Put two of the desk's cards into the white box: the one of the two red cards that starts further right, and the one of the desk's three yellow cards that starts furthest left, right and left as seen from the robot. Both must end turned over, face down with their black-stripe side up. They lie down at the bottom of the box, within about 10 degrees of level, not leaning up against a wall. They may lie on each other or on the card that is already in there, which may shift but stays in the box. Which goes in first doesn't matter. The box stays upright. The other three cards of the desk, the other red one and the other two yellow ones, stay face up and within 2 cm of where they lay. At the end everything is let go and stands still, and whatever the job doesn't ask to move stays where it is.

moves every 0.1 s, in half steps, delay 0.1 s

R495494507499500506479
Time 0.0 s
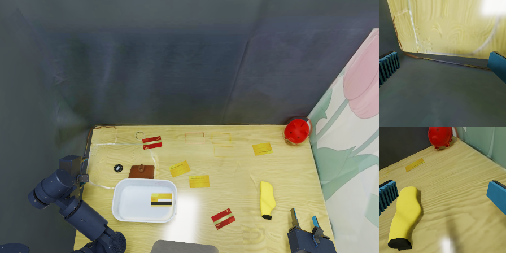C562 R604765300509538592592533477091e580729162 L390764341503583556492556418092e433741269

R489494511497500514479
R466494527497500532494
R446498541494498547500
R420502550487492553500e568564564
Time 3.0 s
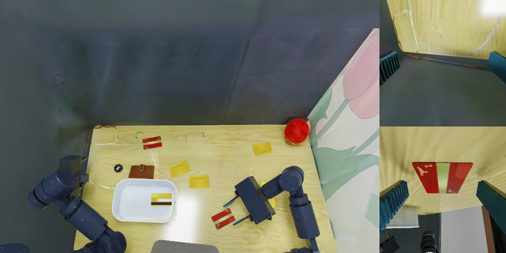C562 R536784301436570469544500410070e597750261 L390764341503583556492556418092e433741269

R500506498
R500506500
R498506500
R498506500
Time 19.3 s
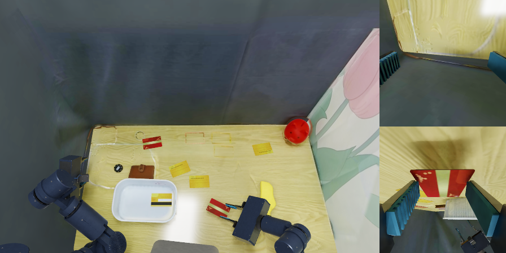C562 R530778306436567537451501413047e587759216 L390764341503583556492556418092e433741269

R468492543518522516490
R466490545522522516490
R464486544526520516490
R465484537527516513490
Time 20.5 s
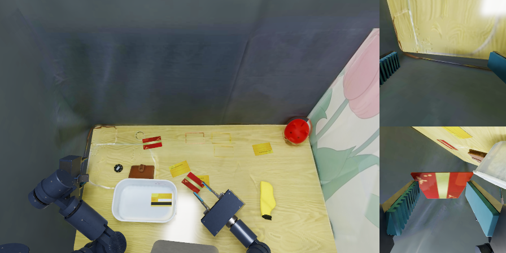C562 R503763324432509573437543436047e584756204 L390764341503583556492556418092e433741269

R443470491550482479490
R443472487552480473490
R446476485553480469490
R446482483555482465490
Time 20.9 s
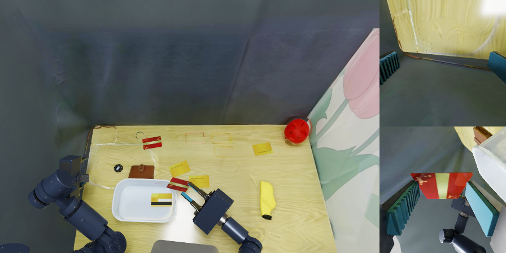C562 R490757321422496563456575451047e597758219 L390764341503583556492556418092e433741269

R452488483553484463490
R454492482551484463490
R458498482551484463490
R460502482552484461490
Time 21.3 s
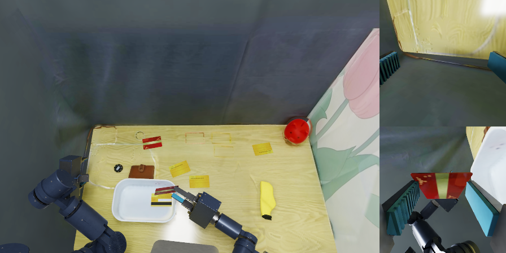C562 R479754316414496551485597483047e600757232 L390764341503583556492556418092e433741269

R466506485552486461490
R469508487552488461490
R471512489552488459490
R475514490550488461490
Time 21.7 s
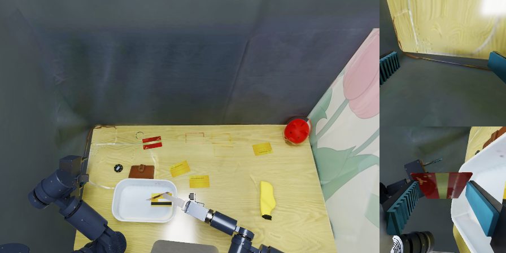C562 R472757313409505541515596522047e601755241 L390764341503583556492556418092e433741269

R477516492550488461490
R479518494552488459490
R482520498552488459490
R486520501550488459490
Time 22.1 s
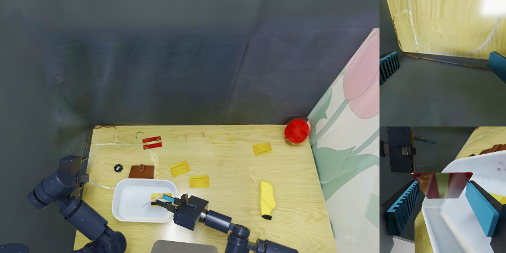C562 R467762311409518537538571559047e600752251 L390764341503583556492556418092e433741269

R488520505548488461490
R491522507548488461490
R491522509543488464490
R491518509539490468490e485482536
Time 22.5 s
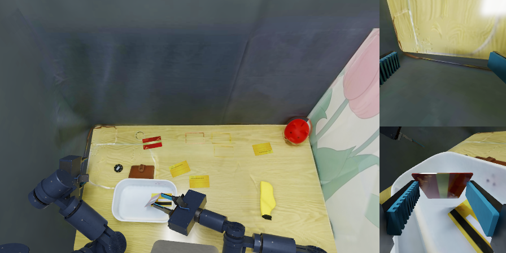C562 R465767312413531538547531582047e599747261 L390764341503583556492556418092e433741269

R493514511534492475490e484488522
R493516509526492477490
R487516507517496484490
R480516506507498493490
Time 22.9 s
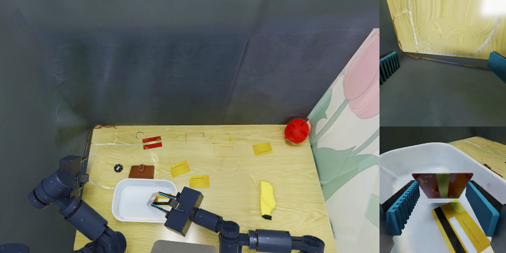C562 R463770314417538541545503589047e596744268 L390764341503583556492556418092e433741269

R484514504
R492512501
R498506500
hold
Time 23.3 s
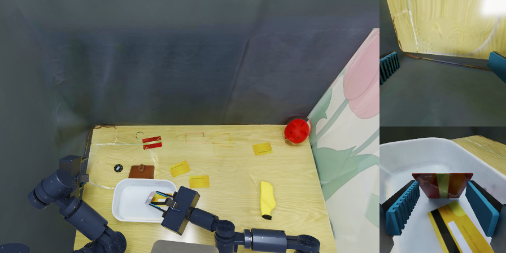C562 R461773315417539541544500590047e593744268 L390764341503583556492556418092e433741269

hold
hold
R500502500500500500521
R500500500500500500521
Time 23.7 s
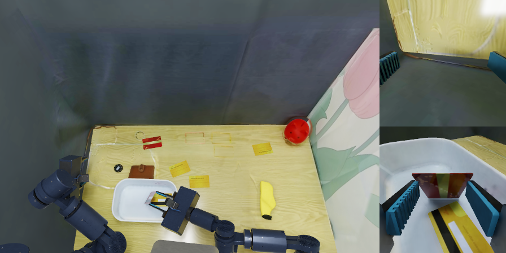C562 R461773315417539541544500590049e593744268 L390764341503583556492556418092e433741269

R500500500500500500516
hold
hold
hold
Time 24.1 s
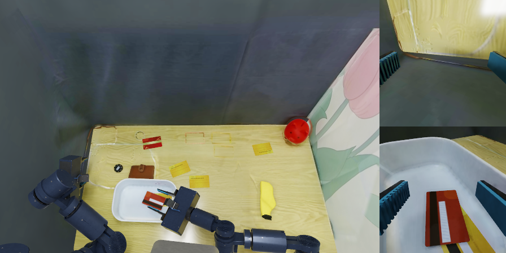C562 R461773315417539541544500590068e593744268 L390764341503583556492556418092e433741269

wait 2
R500496500
R502492500
R504470498
R508452497
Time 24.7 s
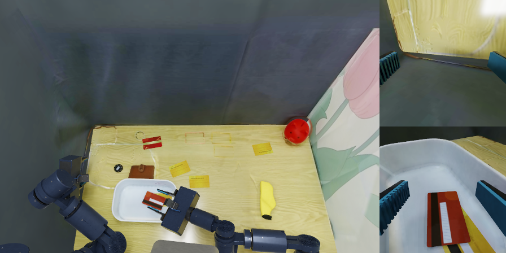C562 R461771315417539541544500590068e593743269 L390764341503583556492556418092e433741269

R510440497
R510434495
R508450497
R506468499
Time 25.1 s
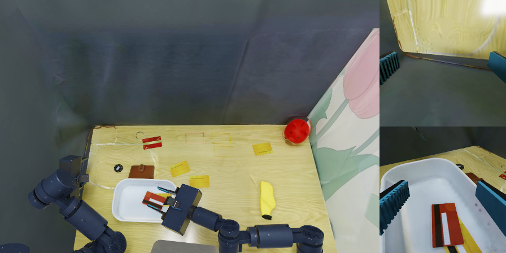C562 R462758313417539540544500590068e595738275 L390764341503583556492556418092e433741269

R504484500
R502496500e499506494
hold
hold
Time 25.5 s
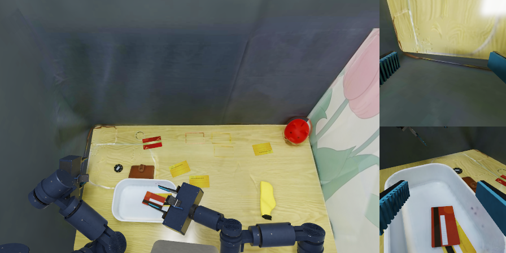C562 R463755314417539541544499590068e596737276 L390764341503583556492556418092e433741269

hold
hold
R502498504494502501500
R505496508488504501500
R511500515469510507500
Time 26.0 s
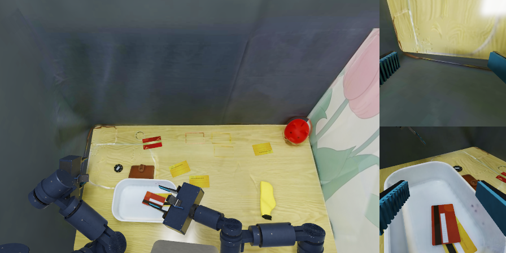C562 R464756314418540540545502589068e596737277 L390764341503583556492556418092e433741269

R518502522451514513500
R527506528441520512500
R533508533433526511500
R537510533431530509500
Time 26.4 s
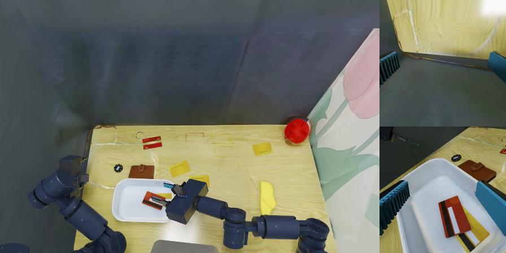C562 R468756318419548534554539575068e598733280 L390764341503583556492556418092e433741269

R539512530430532507500e501490510
R539514530430536505500e492496505
R537514531426540505500
R533516531430542505500
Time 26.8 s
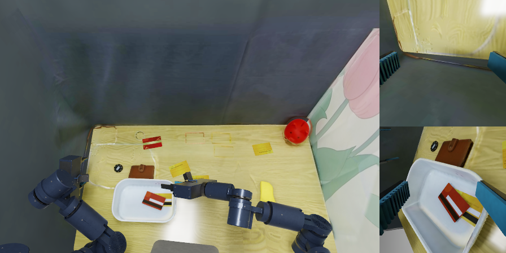C562 R477759326424560525565571527068e598731282 L390764341503583556492556418092e433741269

R531516531432546505500
R523516534434548506500
R519518534436550508500e466508497
R513520535439550510500e463512494
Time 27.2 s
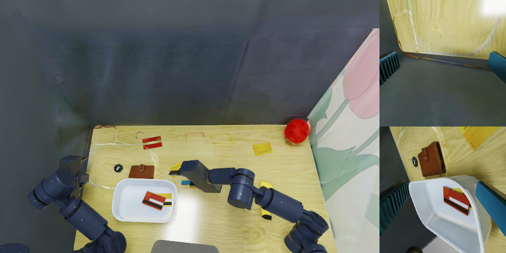C562 R483763333429568518560572464068e594729284 L390764341503583556492556418092e433741269

R507522535439552510500
R505524536439552512500
R504526538439554514500
R502532540443552512500
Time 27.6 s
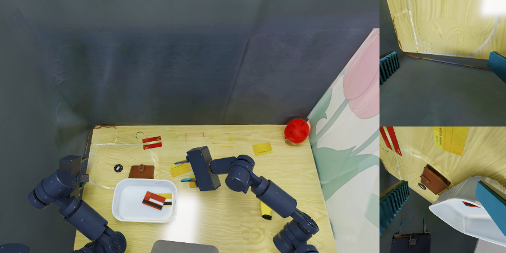C562 R485768341430570514529546416068e587730283 L390764341503583556492556418092e433741269

R502534540447550511500
R505536534453542509500e466496499
R509538527460534506500e468494501
R506540520474524504500
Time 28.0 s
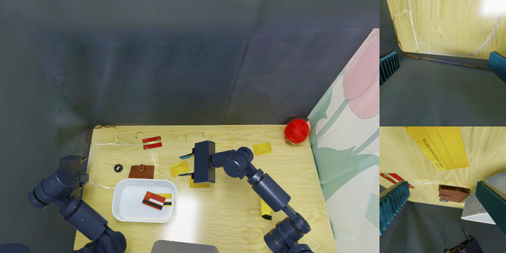C562 R487776350429570511494510401068e581729284 L390764341503583556492556418092e433741269

R508542515486512501500
R503532510494506501500
R502522504
R500510500
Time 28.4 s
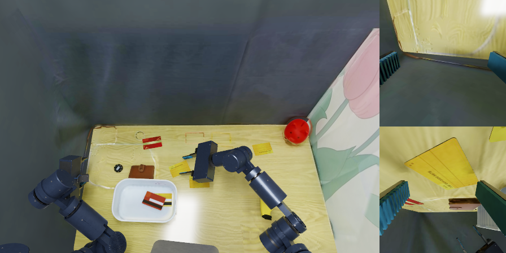C562 R488783353430570511484500401068e578728284 L390764341503583556492556418092e433741269

hold
hold
hold
R500500502
R498502504
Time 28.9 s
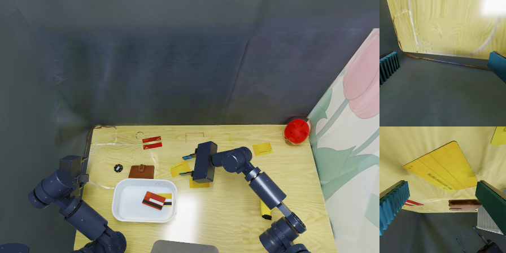C562 R488784353429570511484500401068e578729284 L390764341503583556492556418092e433741269

R498504504
R498504502
R500506500
R500506500
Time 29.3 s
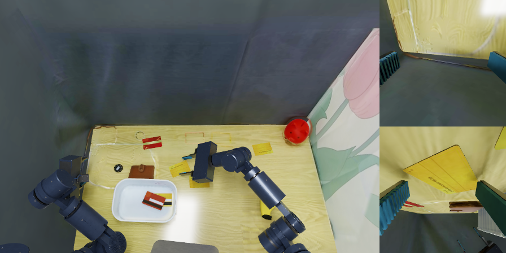C562 R488785353429570511484500401068e577728284 L390764341503583556492556418092e433741269

R500506500
R498504500
R500504500
R500504500
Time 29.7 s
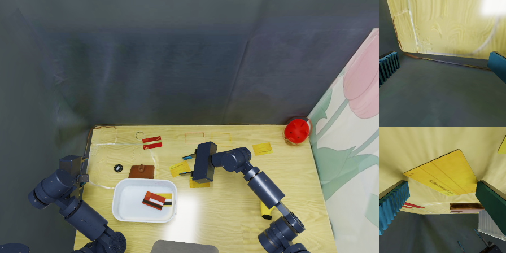C562 R488786354429570511484500401068e576728284 L390764341503583556492556418092e433741269

R500504500
hold
hold
hold
hold
R500498500
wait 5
R500502500500502500485
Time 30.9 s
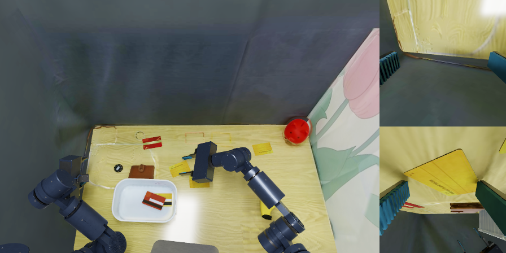C562 R487786354429570511484500401068e576728284 L390764341503583556492556418092e433741269

R500502500498502500485
hold
hold
hold
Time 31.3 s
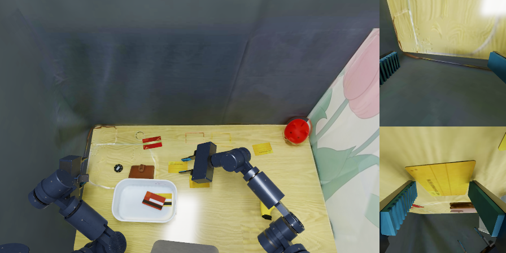C562 R487786353429569511483499401053e576728284 L390764341503583556492556418092e433741269

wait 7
R502502500500498500507
R504502500502496500507
R506506501500494500500
R504500502500494500500
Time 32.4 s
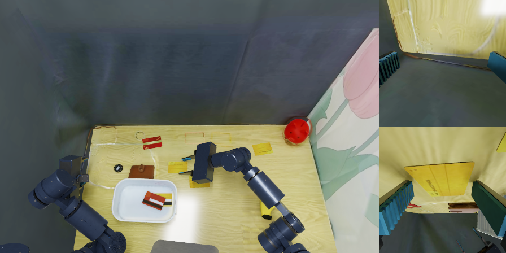C562 R487785353429569511485500401060e576728284 L390764341503583556492556418092e433741269

R512512501498490498500e489478515
hold
R502498502500496500500
R504500500502494500500
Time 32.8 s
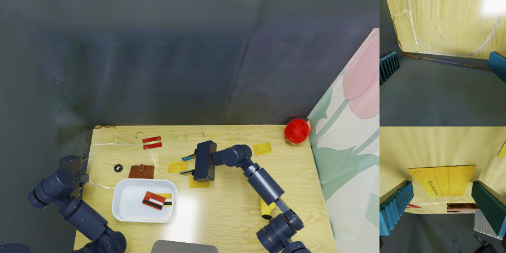C562 R488786353429570507489499401060e575725286 L390764341503583556492556418092e433741269

R504500500500494500500
R504500500
R502498500500496500500
R504502500
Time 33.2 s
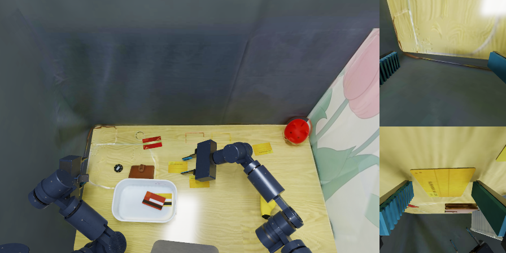C562 R489786353428569505493499400060e574723287 L390764341503583556492556418092e433741269

hold
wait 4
R500502500
hold
hold
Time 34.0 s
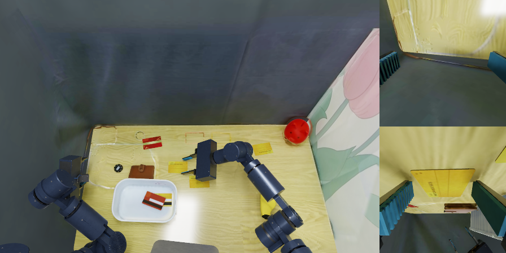C562 R489786353428569504494499400060e574722288 L390764341503583556492556418092e433741269

R500500500
R500500500502498500480
R500500500502498500480
R500500502500500500492
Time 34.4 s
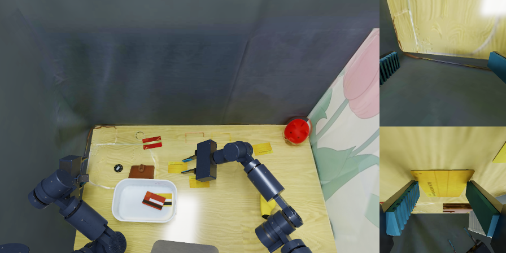C562 R489786353428569503495499400048e574722288 L390764341503583556492556418092e433741269

R502502502500500500493
R500502500500500500493
hold
R500498502
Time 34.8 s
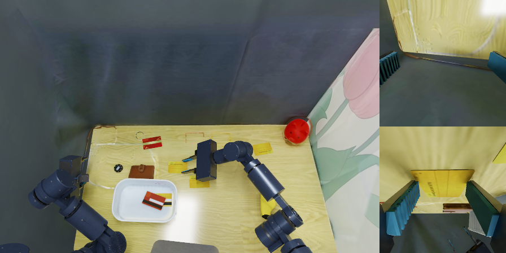C562 R489786353428569503495499400047e573722288 L390764341503583556492556418092e433741269

hold
R500498500
hold
R500500500
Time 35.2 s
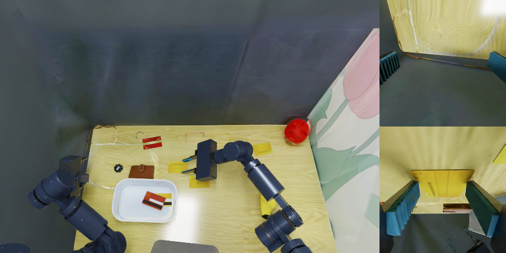C562 R489786353428570503495499400047e573722288 L390764341503583556492556418092e433741269

R500502500
hold
R500492502500500500460
R500484502
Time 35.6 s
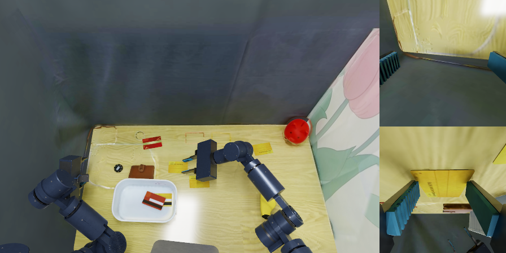C562 R489786353428570503495499400047e574722288 L390764341503583556492556418092e433741269

R500476500
R500468500
R500474500
R500480500
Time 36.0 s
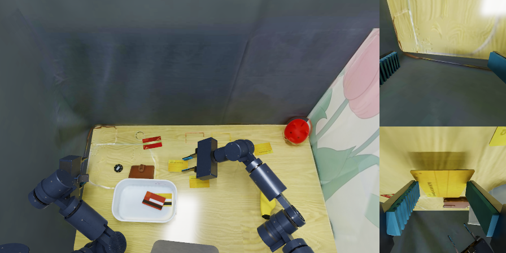C562 R489781353428570504495500400047e576722288 L390764341503583556492556418092e433741269

R500490500
hold
hold
hold
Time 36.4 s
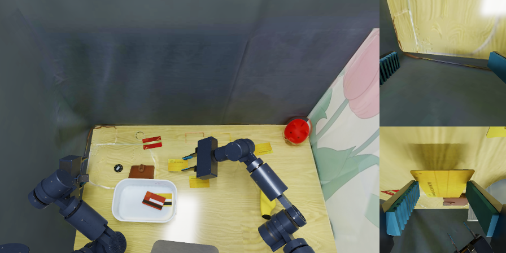C562 R489779353428570503495500400047e576722288 L390764341503583556492556418092e433741269

R498490500496502502490
R496482498492506503490
R491474493482514506490
R489468487475520510490
R484470483467524513490
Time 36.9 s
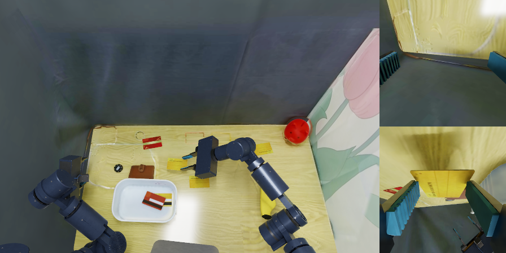C562 R488775352426567503487489401047e577722288 L390764341503583556492556418092e433741269

R482474480461526514490
R482476480459528514490
R482480480459528514490
R482482480457528514490
